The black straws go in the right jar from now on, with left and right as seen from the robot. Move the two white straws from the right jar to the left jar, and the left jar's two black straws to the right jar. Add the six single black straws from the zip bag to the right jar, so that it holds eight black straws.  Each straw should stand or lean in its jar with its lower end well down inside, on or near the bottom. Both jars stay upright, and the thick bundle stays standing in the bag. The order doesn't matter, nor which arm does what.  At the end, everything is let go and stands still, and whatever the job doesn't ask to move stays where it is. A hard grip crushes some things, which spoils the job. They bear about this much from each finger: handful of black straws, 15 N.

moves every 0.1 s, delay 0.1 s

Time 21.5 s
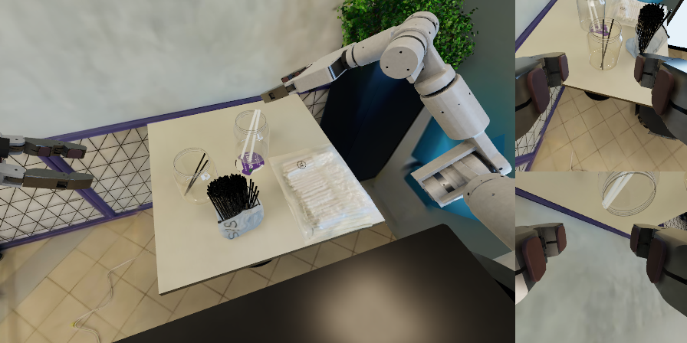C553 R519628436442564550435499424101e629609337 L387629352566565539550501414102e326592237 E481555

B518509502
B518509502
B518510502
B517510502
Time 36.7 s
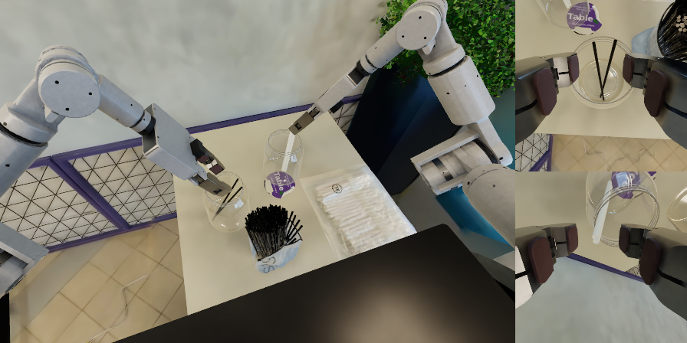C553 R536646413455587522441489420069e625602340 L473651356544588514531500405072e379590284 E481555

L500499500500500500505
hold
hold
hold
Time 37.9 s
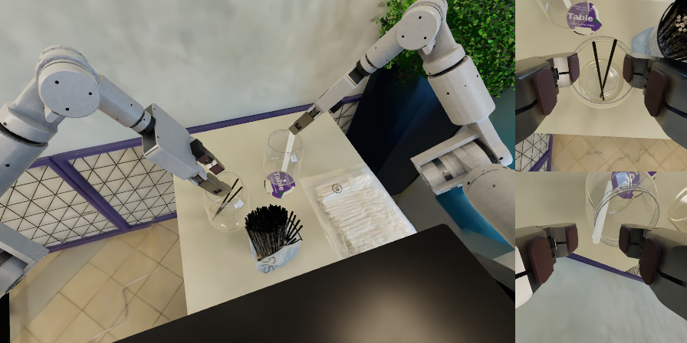C553 R536646413455587522441489420069e625602340 L473651356544589514531500405073e379590284 E481555

hold
hold
hold
hold
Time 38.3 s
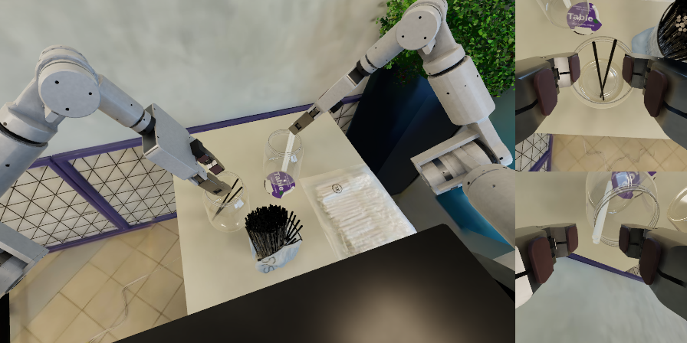C553 R536646413455587522441489420069e625602340 L473651356544589514531500405072e379590284 E481555

hold
L500500500500500500505
hold
L501500500500500500507
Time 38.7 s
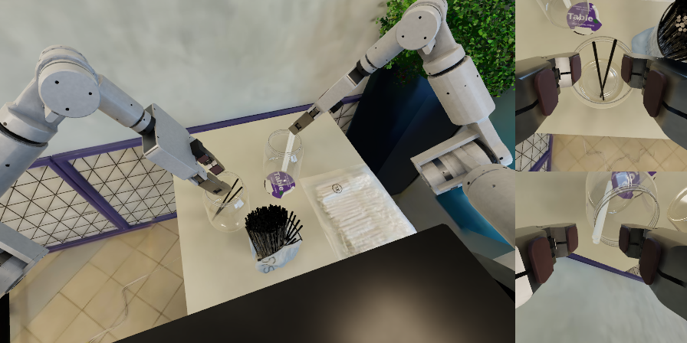C553 R536646413455587522441489420069e625602340 L473651356544589514531500405071e379590284 E481555

hold
L500500500500500500506
hold
L500499500500500500506
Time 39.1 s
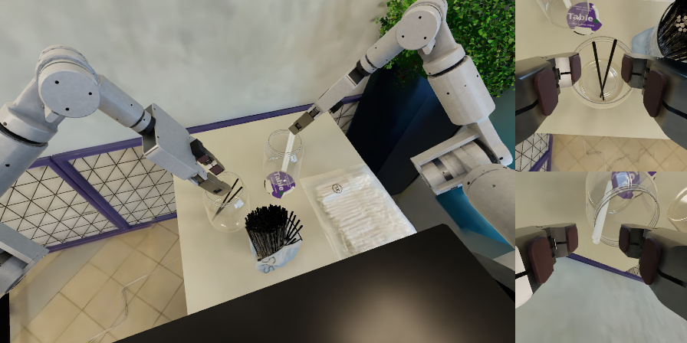C553 R536646413455587522441489420069e625602340 L473651356544589514531500405072e379590284 E481555

hold
L500500500500500500506
hold
L500499500500500500505
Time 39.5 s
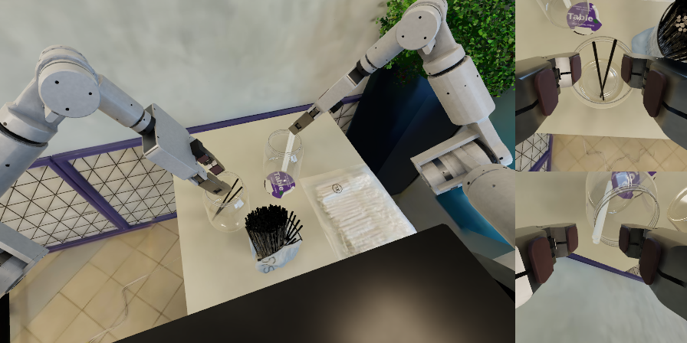C553 R536646413455587522441489420069e625602340 L473651356544589514531500405072e379590284 E481555

hold
L500500500500500500505
hold
hold
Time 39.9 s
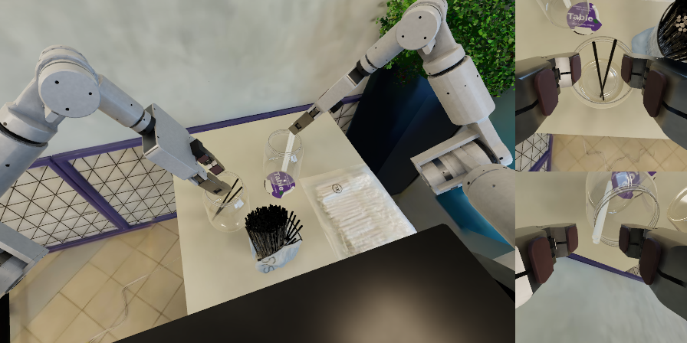C553 R536646413455587522441489420069e625602340 L473651356544589514531500405069e379590284 E481555

R499501500499500499500 L500501500
R498502500498500498500 L501502500
R497504500496500497500 L502506500500500500494
R496506501495500496500 L503508500500501500495
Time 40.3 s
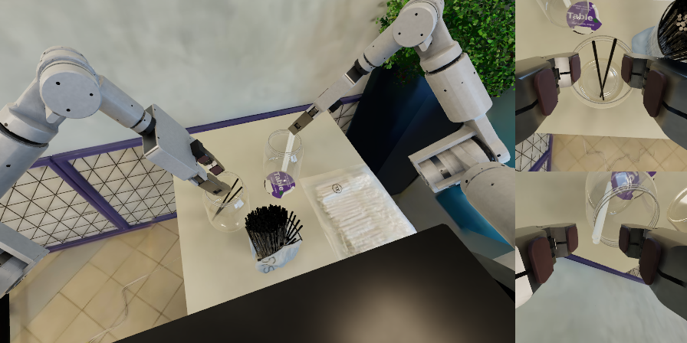C553 R536647414457588520440488421069e622601342 L473651355544589514531500405063e379591283 E481555

R493508502495501495494e474494510 L504512499
R492511501496501495494e472496509 L505515499501501500493e506513496
R491511500497500497494 L507516499501501500494e508514495
R493511501498500498491 L509515499
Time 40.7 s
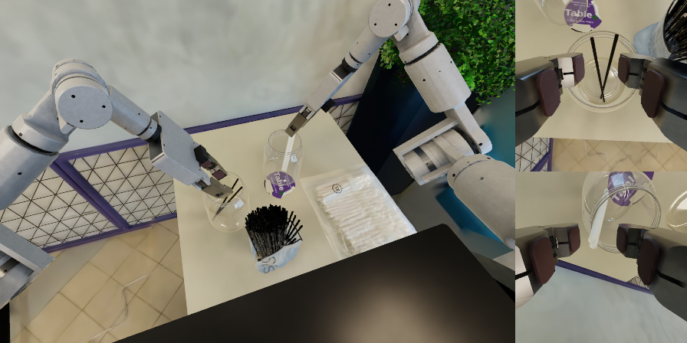C553 R533651414463592514439487422056e614598345 L474657355544589514530501405058e380594282 E481555

R496508501499500499492 L507513500
R497506500500500500487 L507512501500501500506
R498503500500500500493e492506498 L506510501500501500493
R499502500500500500485e491506498 L505508501
